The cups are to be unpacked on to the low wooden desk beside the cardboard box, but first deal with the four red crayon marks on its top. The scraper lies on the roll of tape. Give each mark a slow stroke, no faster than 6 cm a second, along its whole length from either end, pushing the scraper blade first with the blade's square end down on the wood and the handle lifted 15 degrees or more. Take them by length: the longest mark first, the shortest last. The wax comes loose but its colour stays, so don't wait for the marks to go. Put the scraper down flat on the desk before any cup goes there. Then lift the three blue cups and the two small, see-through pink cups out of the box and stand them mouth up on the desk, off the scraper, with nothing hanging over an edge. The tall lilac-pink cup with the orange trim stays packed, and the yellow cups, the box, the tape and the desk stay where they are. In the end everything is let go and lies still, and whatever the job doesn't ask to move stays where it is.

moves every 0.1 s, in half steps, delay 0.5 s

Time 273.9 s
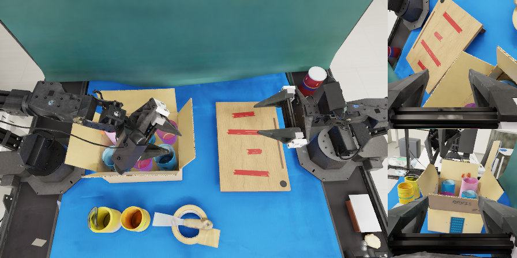C563 R540628322400499495495486599060 L488632308576564494448556436053

L447512525458476468500
L445514525458478468500
L443518523456480468500
L443522523454482469500
L449524519457486472505
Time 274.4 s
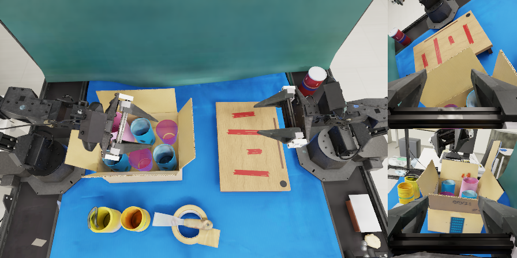C563 R540628322400499495495486599060 L477629313591542496477542412056

L455528518461488474505
L471528514473492482500
L483526511482496491500
L498524508492498500500
L506524506
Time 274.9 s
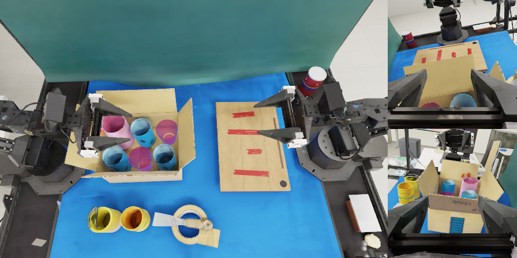C563 R540628322400499495495486599060 L461628318599511500499509400058

L510522505502498506500
L510522505502498508500
L510522503502500508500
L512522501502500508500
L510520503502500506500
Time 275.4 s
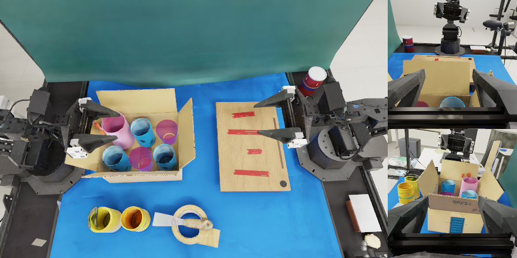C563 R540628322400499495495486599060 L455629319600499502502495400060

L506510502
L502504502
hold
hold
hold
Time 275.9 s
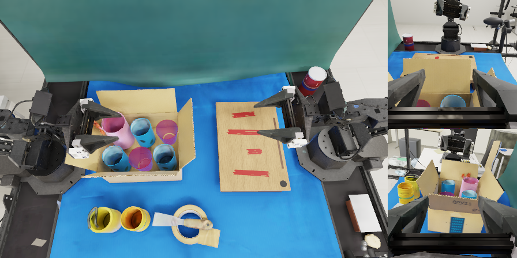C563 R540628322400499495495486599060 L456631319600501502502496400060

hold
R492502496496498496500
R487504489492496492500
R467508474483494483500
R452514459475490473500
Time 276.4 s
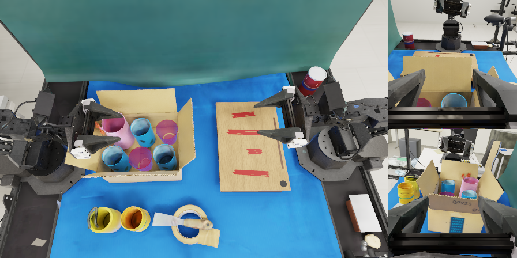C563 R540628322400499495495486599060 L456632319600502503503496400060

R437524440468488462495
R432530432462488456495
R432540420463490452495
R435542414463492450500
R437552406475494449500
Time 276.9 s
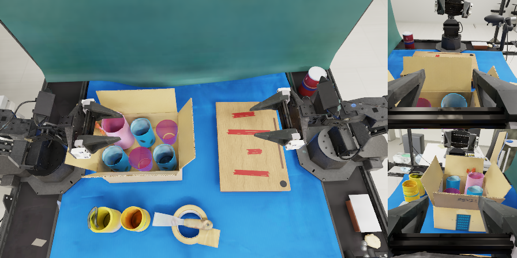C563 R535630318401508491490495599060 L456632319600502503503496400060

R437560400487494447500
R440572397509494450495
R439580399521496453495
R441588405530502460494
R443592409536508466500
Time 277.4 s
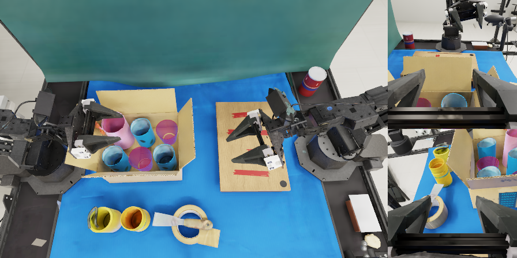C563 R520641301412541477489529595054 L456632320600502503503496400060

R448582421537512478500
R454568429537514488500
R467542452526512495500
R476518469518508501500
R485494485508504504500
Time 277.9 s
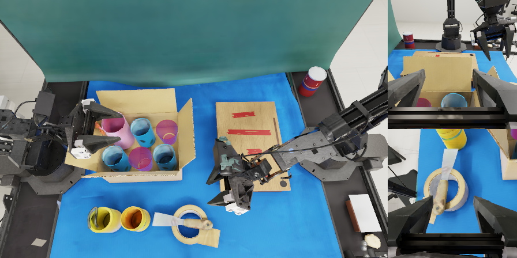C563 R508661281432572483499523597047 L456632320600502503503496400060

R490482497504502506500
R494476500
R494474500
R494474502
R496476500
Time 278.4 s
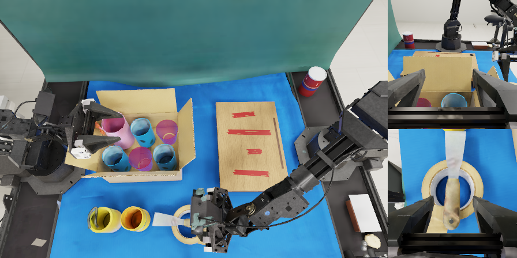C563 R501678267441580505509501600046 L456632320600502503503496400060

R498478500
R498480500
R498480498
R498486498
R500492500
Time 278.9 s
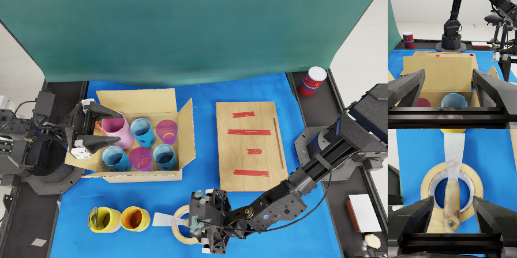C563 R500677268440580506509500600046 L456632320600502503503496400060

R500496500
hold
hold
hold
R500520498500504498500
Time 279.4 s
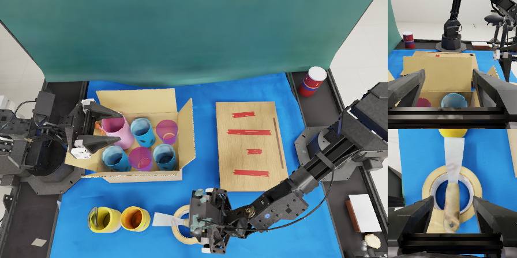C563 R500675268438579506509500600046 L456632320600502503503496400060

R498536496500506498500
R498560496500506498500
R498582498
R502576502
R508568504506500494500
R508550506506500494500
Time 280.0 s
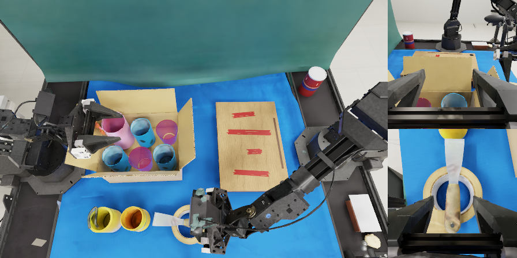C563 R500675267438578506511502599046 L456632320600502503503496400060

R510538507506500494500
R508530506504498494500
R510530509504500494500
R510532509504500494500
R509532511504500492500
